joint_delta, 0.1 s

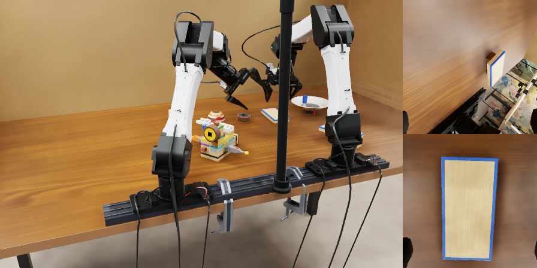R joints -7 115 91 -50 1 -4, 440 -297 87, 25 -3 -97, -6 -100 1, 95. L joints -33 131 115 -60 48 -39, 332 -131 142, -29 -71 -65, 9 -69 72, 95. Camera -722 420 517, 87 -30 -40, -33 -95 -1

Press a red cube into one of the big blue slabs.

R505520514511493512501 L508508505492486502501
